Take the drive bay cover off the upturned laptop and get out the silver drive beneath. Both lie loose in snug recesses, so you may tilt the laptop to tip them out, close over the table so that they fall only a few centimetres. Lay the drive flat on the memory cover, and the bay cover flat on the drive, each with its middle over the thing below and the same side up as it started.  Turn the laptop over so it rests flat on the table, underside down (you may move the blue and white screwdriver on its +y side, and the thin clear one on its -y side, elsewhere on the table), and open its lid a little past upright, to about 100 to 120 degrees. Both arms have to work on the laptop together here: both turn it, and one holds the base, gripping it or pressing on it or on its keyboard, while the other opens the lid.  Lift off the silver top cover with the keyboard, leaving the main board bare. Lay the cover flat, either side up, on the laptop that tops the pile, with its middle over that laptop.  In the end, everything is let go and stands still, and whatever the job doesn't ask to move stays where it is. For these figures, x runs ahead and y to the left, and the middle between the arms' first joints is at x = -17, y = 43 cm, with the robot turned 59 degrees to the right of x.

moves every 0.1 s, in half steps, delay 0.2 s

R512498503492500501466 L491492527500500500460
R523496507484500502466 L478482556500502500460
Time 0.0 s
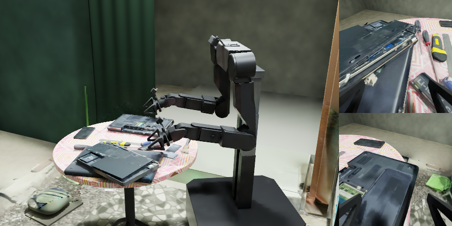C520 R463687768407535491489497599099e582686790 L476689651407536489490504599099e597686654

R533500514482502502479 L469474585504504502460
R527500511488502501500 L471470565503504506460
R525494509486500500500 L479478560502510500460
R528488505479500504500 L485488565497516494468
R535490514481502504500 L480480576496518496488
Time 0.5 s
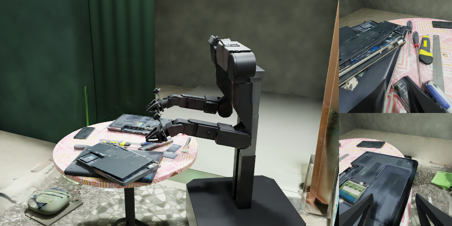C520 R467688769407533487489509599064e588686791 L473689662409539490491503600022e592688660

R539496510480500502500 L479482578499522494500
R537492510478500502500 L483488585501526490500e457498487
R533490510480500502500 L486490575501524492500e460496484
R533490510480500502500 L484490573495524491500
R535490510478500502500 L489502567495524487500
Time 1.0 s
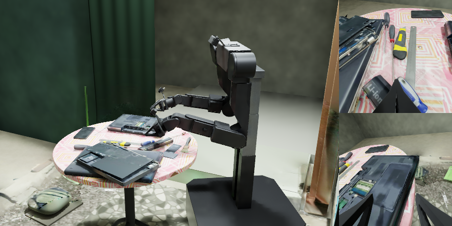C520 R474687771406528480488527595064e595684792 L471689680413549506509504600000e586688661

R535492512482502502500 L487500567497524490500
R535492512482500502500 L488500569499524488500
R537492508478500502500 L488500577499526488500
R535492512482500500500 L486498571497524490500e444490496
R535494510480500500500 L486498577499524488500e442488500
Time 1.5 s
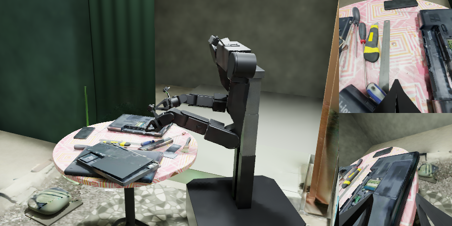C520 R481686774406523475487545588064e603682792 L470691696422559521529505595000e577687660

R535490510478500502500 L487500579497526488500
R533492510482500500500 L486502569497522490500
R539494512478500498500 L490508575499522488500
R543488513472498499500 L491516580500526486500
R533494512484500498500 L490510553499518492500e452484499
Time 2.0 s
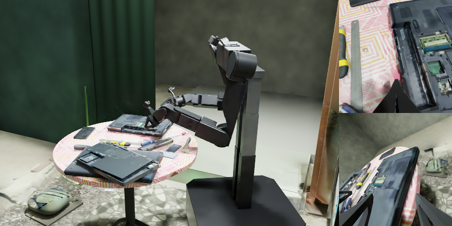C520 R489685776406518470487561578064e611679793 L469692712436569533548502588000e566685660

R533496512484500498500 L491528527500506498500e475490487
R537488510474498499500 L497550514
R551496516472498495500 L510552517494502495500
R552500518470500495500 L520532534494500495500
R551498516470500495500 L526508559
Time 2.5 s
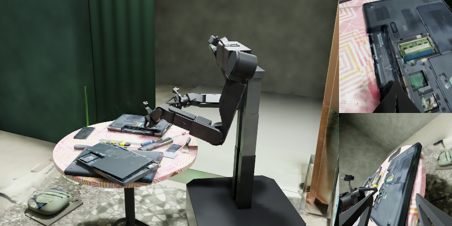C520 R497684778407511465486578561064e619676794 L467698723442570540556499583000e559683662

R549502515469498493500 L526500573e497502530
R549510513467498490500 L528496577502506500500e491498527
R547516513469500491500 L535496588502512500500
R539530508473500489500 L522484541504508502500
R534542504477502489500 L511476489506506503500
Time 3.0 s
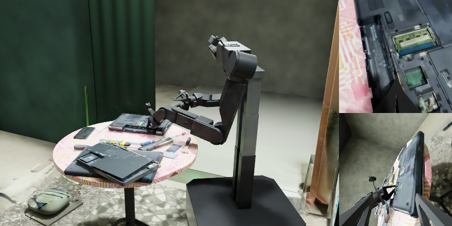C520 R508682781408503460488593534064e628670795 L471701730441572536554501584000e560683665

R524538501481502492500 L502472460504504504500e497494449
R519544494483502490500 L498454447505500511500e500494442
R515546488485500490500 L500442446506500515500
R516550486483500490500 L501426456508500517500
R513540489487500493500 L500440466507500513500
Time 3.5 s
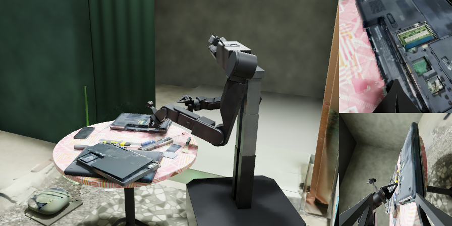C520 R513688782408501460493598519064e631668794 L474697727442570542557499582000e561683660

R509540489487500495500 L503456468507500511500
R507538487487500495500 L505464470505500509500
R506542485489502493500 L505466470505498509500
R503532486490502497500 L503468476505498509500
R503526488490500497500 L504474480503500506500
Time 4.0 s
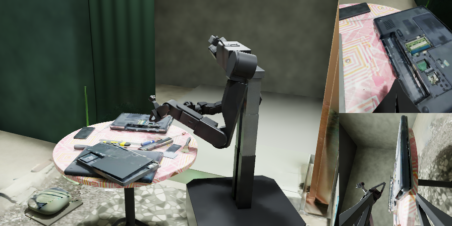C520 R516696780409502460498600509064e631669792 L474685720436562545557499582000e564683653

R503522490490500497500 L504480482
R503518492492500497500 L502482484504500504500
R503518490494502497500e495502506 L502480486
R501518490494502497500e495502506 L502482486
R503520488494498497500 L502482486502500504500
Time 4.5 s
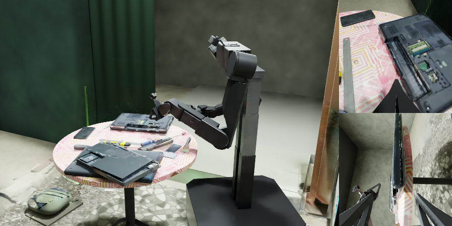C520 R516700779408501460499600504064e630670791 L475681717434558547557499582000e565682650

R502516498 L499486488
R500510498 L499490490
L501494494
L500494496
L500494496
